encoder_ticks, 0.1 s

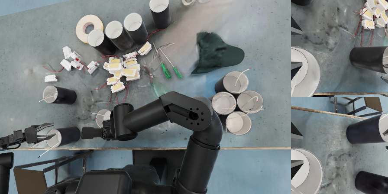R joints 70 -162 -76 -130 -117 29 -26, 227 156 161, 5 64 -77, 100 -9 0, 36. L joints 95 57 86 -109 40 -7 -79, 229 474 163, 18 -62 -76, -96 -27 -1, 47. Camera 284 -228 909, 12 20 -97, -6 -98 -21
2844,210,1185,572,722,2378,1753,36,3129,2698,3029,813,2507,1963,1151,47

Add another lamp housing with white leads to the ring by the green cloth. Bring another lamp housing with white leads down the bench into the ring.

2851,204,1185,577,730,2378,1751,36,3131,2699,3023,808,2504,1962,1158,46
